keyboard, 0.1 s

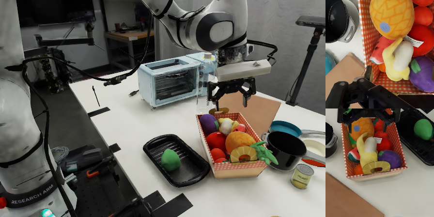R 219 336 572, 14 99 -1, -99 14 2, 88. Camera 512, -2 50 87, 100 4 0

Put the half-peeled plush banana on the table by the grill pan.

> d1 f10 w1
